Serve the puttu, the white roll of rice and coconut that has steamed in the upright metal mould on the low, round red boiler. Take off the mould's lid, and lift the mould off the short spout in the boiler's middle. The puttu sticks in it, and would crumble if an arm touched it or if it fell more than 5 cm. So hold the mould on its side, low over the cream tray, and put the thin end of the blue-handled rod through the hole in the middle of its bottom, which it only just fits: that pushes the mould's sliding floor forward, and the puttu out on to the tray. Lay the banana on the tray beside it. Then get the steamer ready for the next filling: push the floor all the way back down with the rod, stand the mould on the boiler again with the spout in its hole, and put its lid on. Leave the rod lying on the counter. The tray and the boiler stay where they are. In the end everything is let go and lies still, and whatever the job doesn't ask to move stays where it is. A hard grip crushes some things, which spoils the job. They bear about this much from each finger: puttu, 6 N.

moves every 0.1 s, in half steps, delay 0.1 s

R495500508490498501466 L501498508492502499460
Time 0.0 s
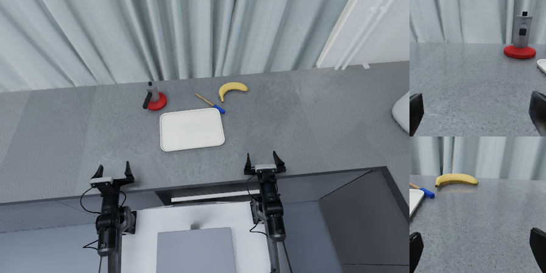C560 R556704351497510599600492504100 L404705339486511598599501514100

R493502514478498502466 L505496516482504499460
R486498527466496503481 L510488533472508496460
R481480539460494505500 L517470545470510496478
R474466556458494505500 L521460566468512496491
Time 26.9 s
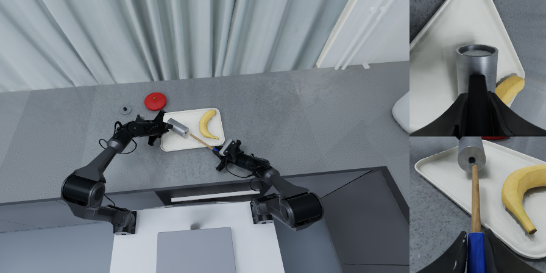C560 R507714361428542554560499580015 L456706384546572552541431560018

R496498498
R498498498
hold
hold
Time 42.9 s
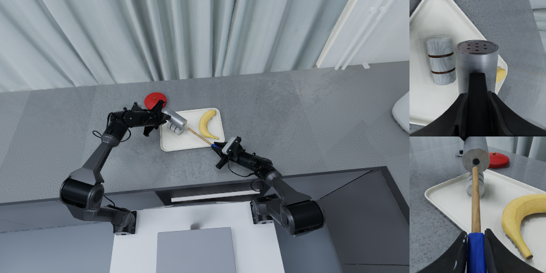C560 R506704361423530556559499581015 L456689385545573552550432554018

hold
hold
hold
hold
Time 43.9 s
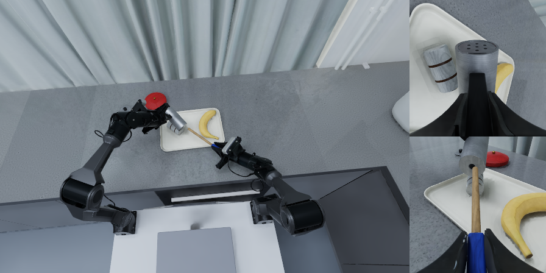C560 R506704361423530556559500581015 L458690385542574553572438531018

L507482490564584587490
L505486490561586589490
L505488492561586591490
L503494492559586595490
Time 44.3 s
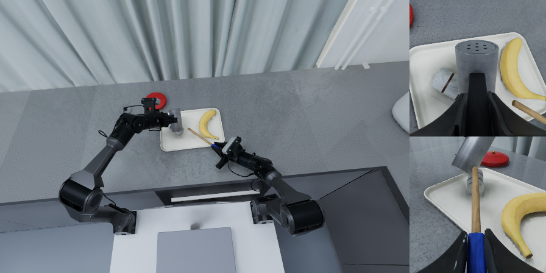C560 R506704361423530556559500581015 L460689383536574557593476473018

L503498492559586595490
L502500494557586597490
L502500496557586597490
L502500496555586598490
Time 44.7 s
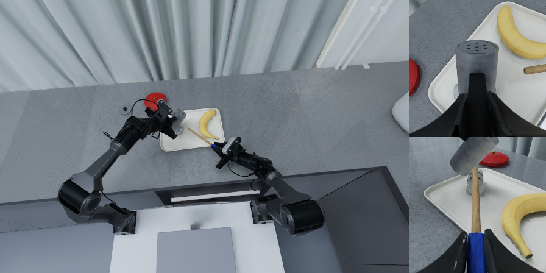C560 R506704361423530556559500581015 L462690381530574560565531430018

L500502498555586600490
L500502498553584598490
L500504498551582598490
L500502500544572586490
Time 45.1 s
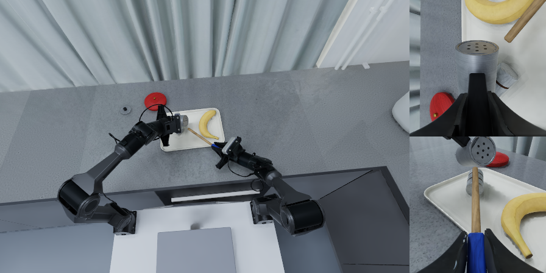C560 R506704361423530556559500581015 L463692379525572565500567426018

L500500500537560573490
L496494502527538546490
L494492504518520525490
L492492505511508513490
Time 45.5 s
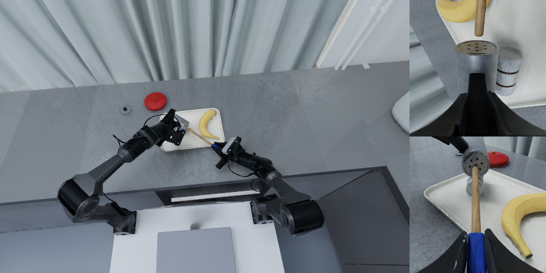C560 R506704361423530556559500581015 L463693379523570568456569443018

L492492503509504509490
L492492503507502509490
L492492503508502507490
L492494503508500507490
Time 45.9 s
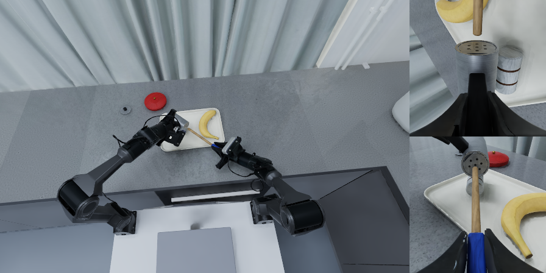C560 R506704361423530556559500581015 L463693379523569568453569445018

L494496502
L498498502
hold
hold
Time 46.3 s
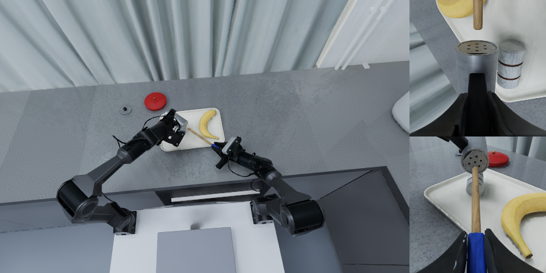C560 R506704361423530556559500581015 L462692379521568570451570447018

hold
R496500504 L502502498
R490498505 L504502496
R481496513 L508504495
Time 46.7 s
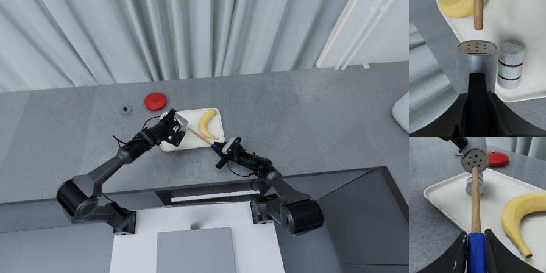C560 R506705361423530556559500581015 L463692379521568570452570447018

R474492520 L511506491498500500490
R472488526 L511508489
R470486526 L511510489498498500490
R468484526 L511510489
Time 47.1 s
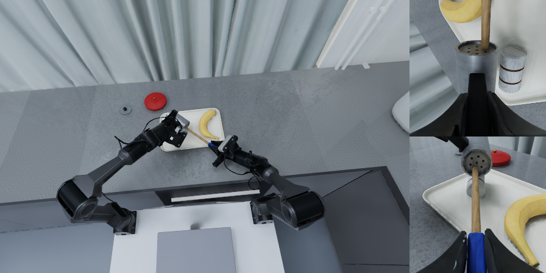C560 R502705363423531556559501581015 L464692378522567571452571448018

R468482526 L517508485
R468482526 L519508485
R468482526 L519510485
R468482526 L517510487
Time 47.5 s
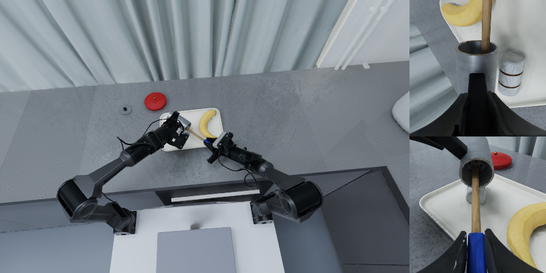C560 R497705367423532556559501581015 L466692377522567571453571448018

R466480524 L517512487
R471480518506498500490 L513512489
R477478514506498502490 L511510491
R485478509506498502490 L507510492
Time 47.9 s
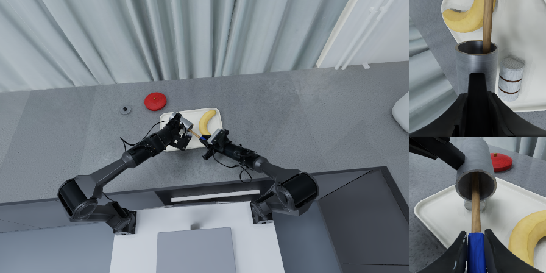C560 R493705371424533556560501580015 L469692375522566571454571448018

R490480505506498500490 L504510494
R492480501506498500490 L502508496
R492480501508498501490 L502508496
R494480502506498500490 L502510496
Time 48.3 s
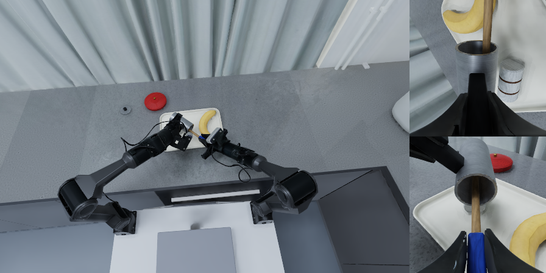C560 R492705371424533556560501580015 L469692375522567571454571448018

R494480502506498502490 L502508496
R494480500506498502490 L500506498
R494480500506496502490 L500504500
R496482500506498502490 L500504500
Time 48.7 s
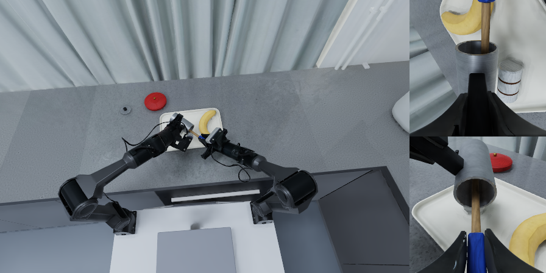C560 R492705371424533556560500580015 L469693374521567571452571448018

R496484500504498504490
R496484500504498504490
R498484500
R498486498
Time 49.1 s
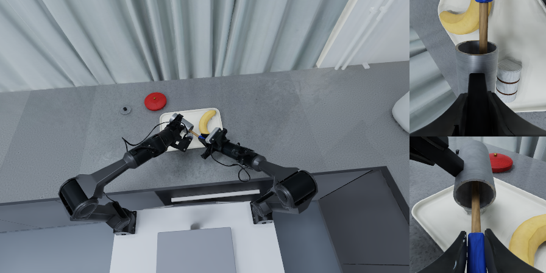C560 R492705372424533556559500580015 L469693374521567571452570447018

R498488498
R496490498
R496492498
R498494498
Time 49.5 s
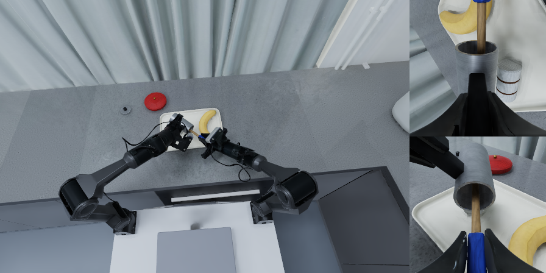C560 R492704372424533556559499580015 L469693374521567571452570447018

R498494500
R498496500
R498496498
R498498498
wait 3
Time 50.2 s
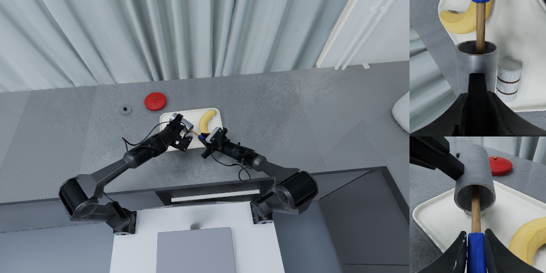C560 R492704372424532556559500581015 L469693374521567571452570447018

hold
R500500498 L498500500
R502500496 L496500504
R511502493 L487498509
R517508489 L481498513
R525520484 L472494520
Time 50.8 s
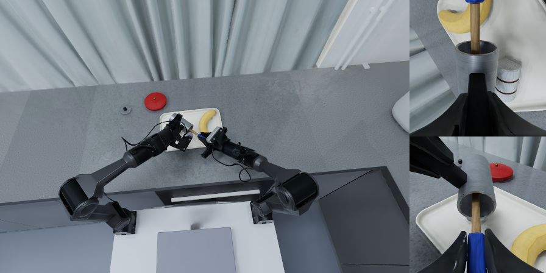C560 R491700371422528556558499581015 L469693375521568570452570447018

R534534480493502491490 L464492525
R538540479493504489490 L454490531
R540542479491504489490 L447488532
R540542477491504489490 L448486530
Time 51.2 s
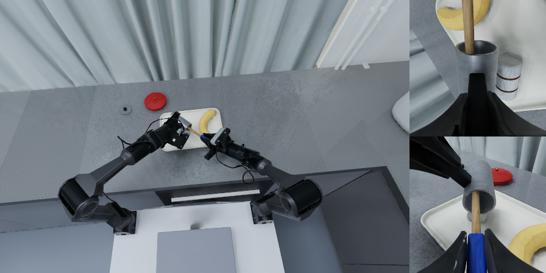C560 R495699368421526556558499582015 L466694378523569569452569446018

R542542479491504491490 L448484530
R549546490489508489490 L441480540504494496490
R556548502487512489490 L434476549507490490490
R560554551483520487490 L439474560509472465490
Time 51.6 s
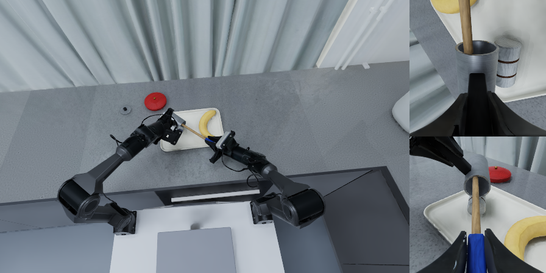C560 R500699365421525556558498582015 L458695382521570568453568444018

R561562595477528484490 L453474567513458439490
R564566631475532482490 L467480568512450419490
R567570649473534484490 L475486566511446409490
R573574654475534482490 L477486564510446400490
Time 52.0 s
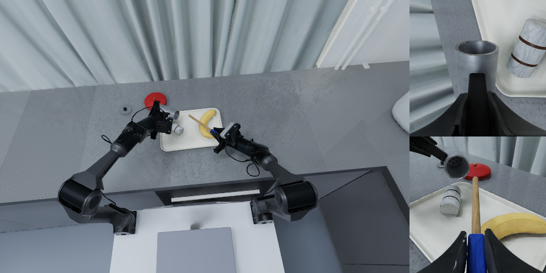C560 R506700380427528562564500577015 L452695392524561575488579440018

R577576654475534482490 L477480564510448396490
R579574654479532482490 L475474566512452397490
R581572653483530483490 L473468568514452395490
R581568649487528483490 L471464570516456391490
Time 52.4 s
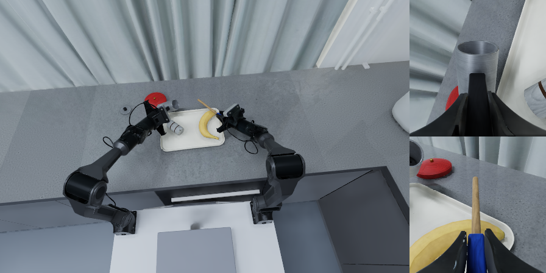C560 R513705405435534568572502569015 L450698401528548583546569444018

R579564644489528483490 L469460568518458391490
R570574614491526485490 L469456564520464393490
R562584585491522487490 L469452562524468399490
R551580546491518487490 L468448552525474414490
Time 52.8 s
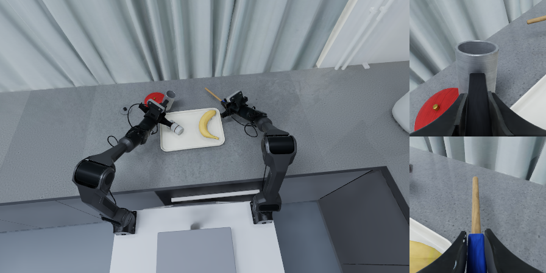C560 R520712426440537571577501564015 L449701412528532590587532461018

R542568525491516487490 L467444542526478428490
R535544511493514489490 L470438526524484454490
R532528506495514490490 L473432516522488474490
R530520504495514492490 L473430508521492486490
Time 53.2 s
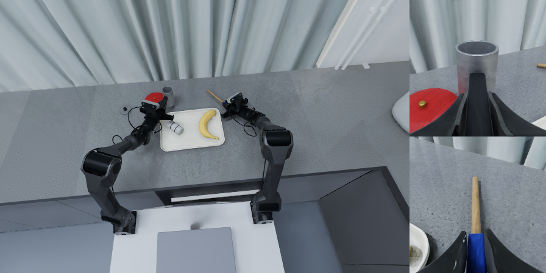C560 R522720430442539572578501563015 L448704417527522594596502472018

R530520502495512492490 L475430506523494492490
R528520502493512491490 L475428506523494492490
R528522500493512491490 L477430506523494494490
R528520500493512491490 L484438505518496495490
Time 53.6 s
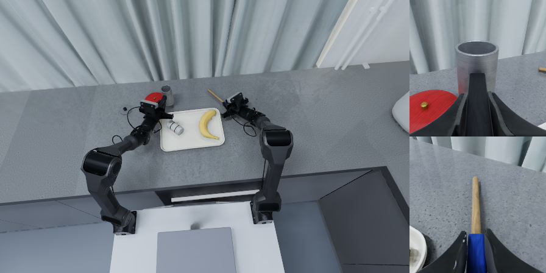C560 R523720431443539572579500562015 L447702418526519595596500474018

R522518500494510494490 L488452501514496497490
R520516500494508494490 L494470502508498499490
R516514499496506494490 L498486500
R512512499496504496490 L500498500
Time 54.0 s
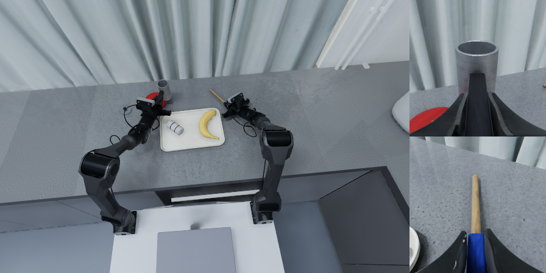C560 R524721431446540574581500559015 L445695419525512596597500475018

R508510499
R504506498
R502506498
R502506498
R502504498
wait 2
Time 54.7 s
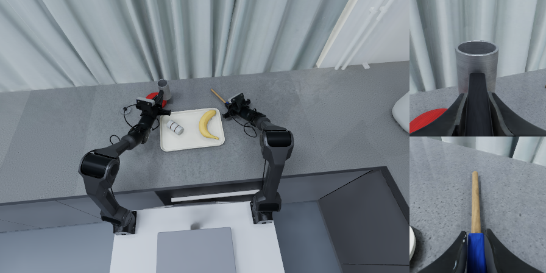C560 R525721431448542574581499558015 L445695419524511596597500475018

hold
hold
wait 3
R498500500500500500529 L484498503500496500490
R498500500500500500529 L467498508500492500490
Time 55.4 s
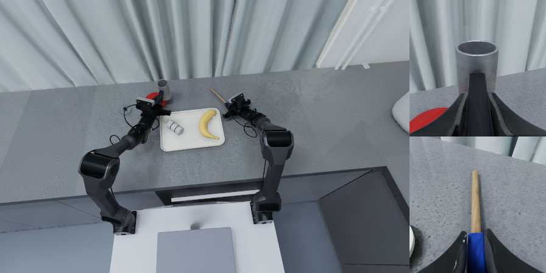C560 R526722431448543574582499558018 L445695419524512596597500475018

R496496502502498500521 L447502510500488500490
R488486503504496504500 L435508513500486500490
R492466493506494504500 L437512511498486500490
R499448486506496504500 L445516510498488500490
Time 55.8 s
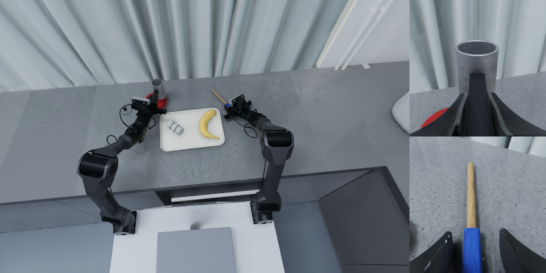C560 R527724430450545574583499556042 L437695420518512598598500481018

R508422475506496504500 L461520507496492500490
R515404467506498504500 L474524504496494500490
R515408465504498504500 L486526503
R515418465504500502500 L494528504494498502490
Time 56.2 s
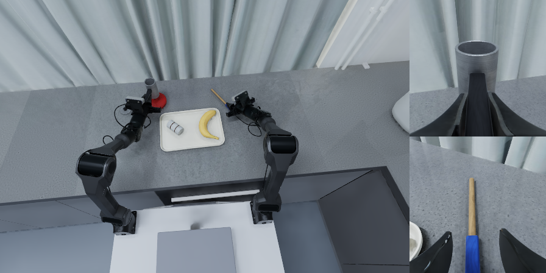C560 R530712427449543575582498557042 L431696422514512598599500486018

R508452477 L496526502
R503478488 L496524502
R500496498 L498526502
L498528502494500500490
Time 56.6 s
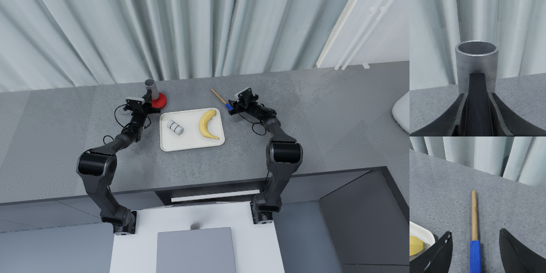C560 R531704424448541575582498557042 L431697422513514598599501487018

L498526502
L498524500
L498526500494500500490
L498526498
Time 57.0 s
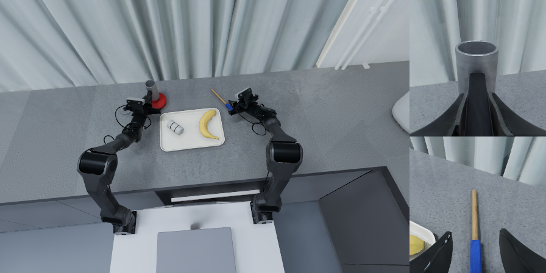C560 R531704423448541575582498557042 L431699422513515598599501487018

L496524498
L496524498
L498522498
L498522498
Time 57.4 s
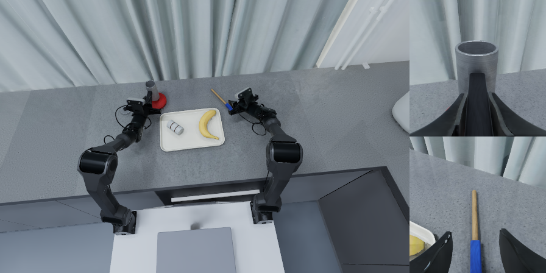C560 R531704424448541575582498557042 L430700422513516598599500487018

L498520498
L498520498
L498516498
L500510498
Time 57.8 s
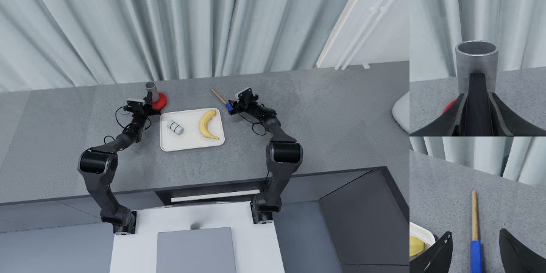C560 R531704424448541575582498557042 L430702422513517598599500487018

hold
hold
hold
L500500500500500502527
L500500500500500502527
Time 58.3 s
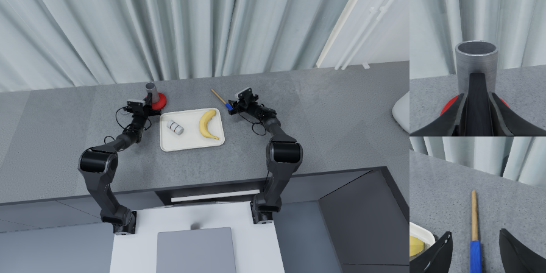C560 R531704424448541575582498557042 L430702422512517598599499487020

L500502500500500502520
L500508500
L500508500
L500508500
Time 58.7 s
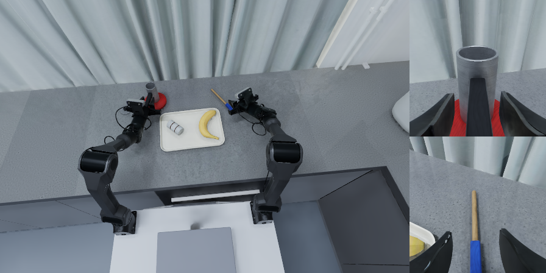C560 R531704424448541575582498557042 L430701422513515598599500487043

L500508500
L498496480
L495480460496500500500
L491462429
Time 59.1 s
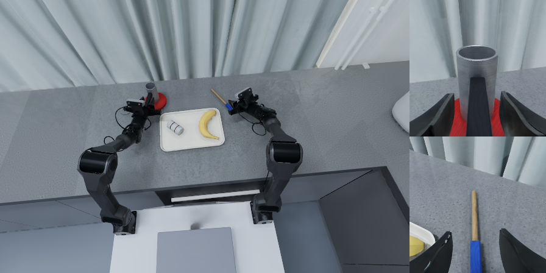C560 R531704424448541575582498557042 L430700421513516598599500487043

L487454407
L465438427498496500500
L445424456502490498500
L420478496488482499500
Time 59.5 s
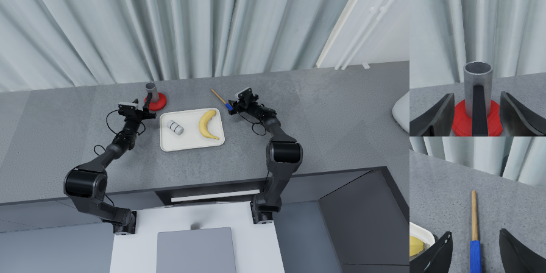C560 R531704424449541575582498557042 L426688408511513598599500488043

L406534521476478500500
L405590533462478499500
L411624535456478499500
L417638534454480497500
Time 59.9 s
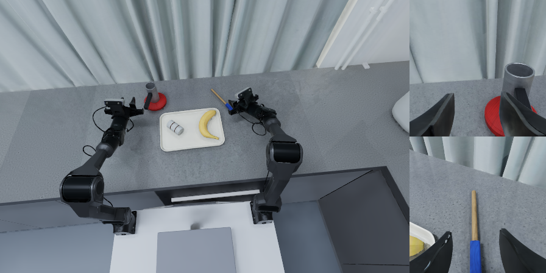C560 R531704424449541575582498557042 L411689410499523597600501501043

L422636530454482497500
L430618525460484495500
L440602522466486495500
L463568513478490496500
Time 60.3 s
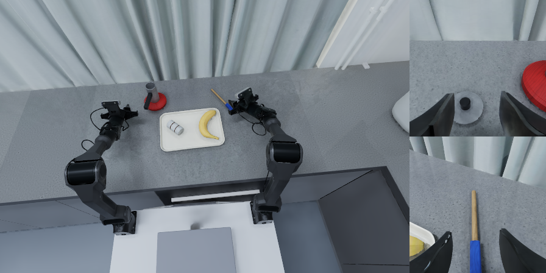C560 R531704424449541575582498557042 L398708414490544589599501511043

L484540505488494497500
L494520500494498498500
L496516500496498496500
L498516500496498496500
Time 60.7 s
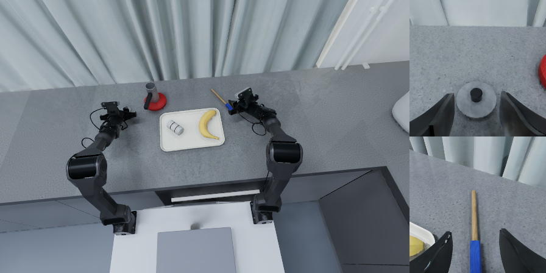C560 R531704424449541575582498557042 L395713415488549586599501513043

L498514500
L498512500
L498508500
L498506500
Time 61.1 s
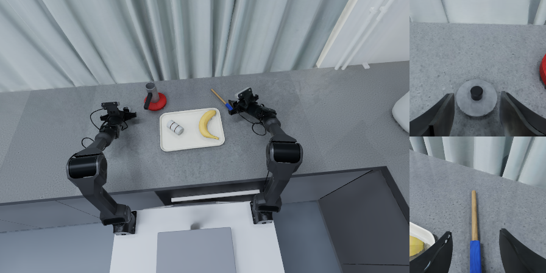C560 R531704424449541575582498557042 L395714415488550586599501513043

hold
hold
hold
hold
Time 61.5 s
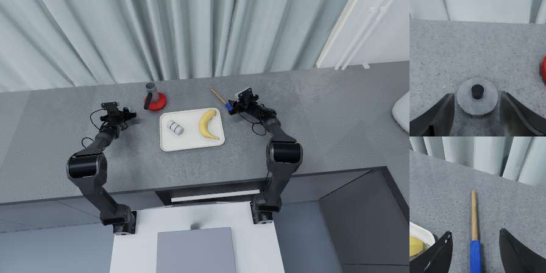C560 R531704424449541575582498557042 L395715415488551585599500514043

L499512514
L498524530
L495532542
L496534548
L497522542
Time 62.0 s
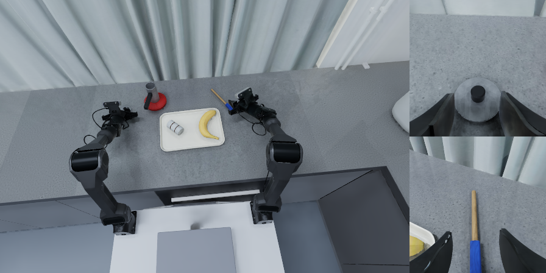C560 R531704424449541575582498557042 L394720420488553584599501513043

L497512536
L500498522
L501488512
L502488504
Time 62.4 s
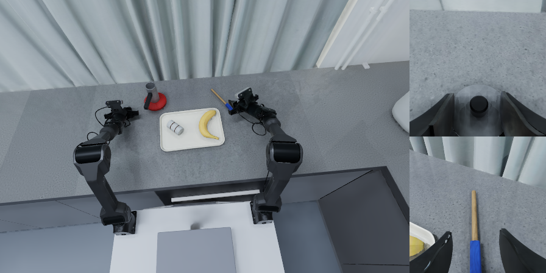C560 R531704424449541575582498557042 L393724425488553584599501513043

L504488502
L502488502
L502488502
L504490502
L502492502
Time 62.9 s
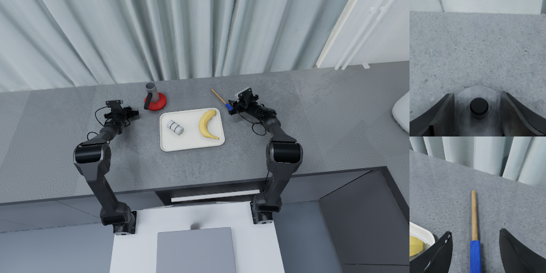C560 R531704424449541575582498557042 L393724425488552585599501513043

L502494500
L504496500
L504496500
hold
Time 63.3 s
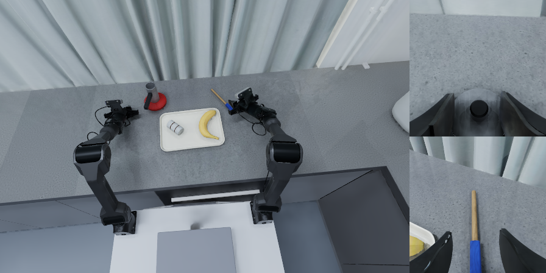C560 R531704424449541575582498557042 L393723425488551585599501514043

hold
hold
hold
L500498500500500500460
L500500500498500500460
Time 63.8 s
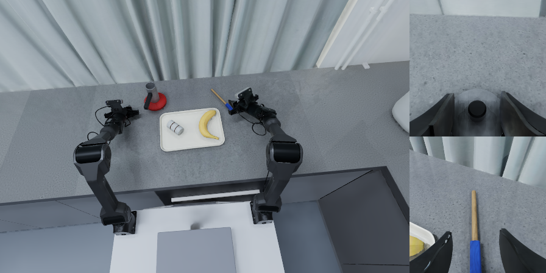C560 R531704424449541575582498557042 L394723425488551585599501513035

L500500500498500500472
L500500500498500500485
L498500500498500500485
L500500500500500500485
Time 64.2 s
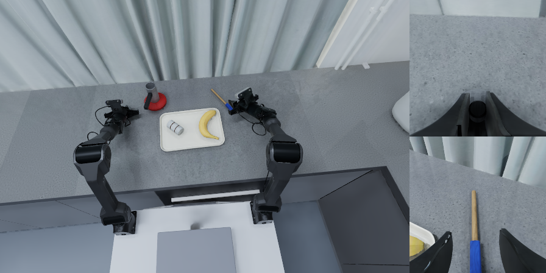C560 R531704424449541575582498557042 L394723425488551585599501513015

L502476500
L504450500
L520410505504504502490
L535380511508506503490
